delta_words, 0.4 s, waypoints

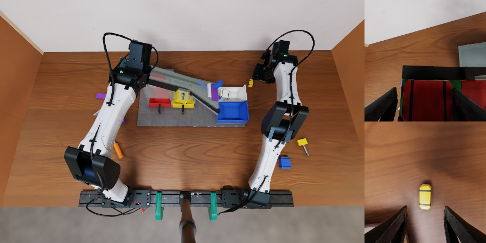R 361 822 507, -7 94 33, 96 15 -23, 41. L -194 623 430, -33 68 65, 90 45 -1, 60. Camera 891, -1 95 32, 100 1 0

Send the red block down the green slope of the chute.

R right 1 near 1 tipaway 0 open 1 L right 9 up 20 near 6 tipnear 1 close 1
